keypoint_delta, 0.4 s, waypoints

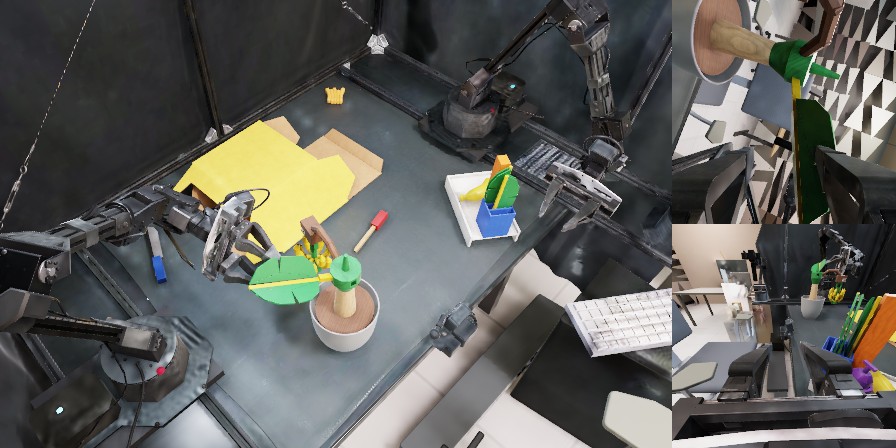R 426 798 660, -71 6 -71, -71 0 71, 42. L -102 685 458, 85 24 -46, 35 -92 17, 48. Camera 918, 0 78 63, 100 0 0

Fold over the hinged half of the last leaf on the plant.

R500500500503500497497500503 L514484489500494498498503498
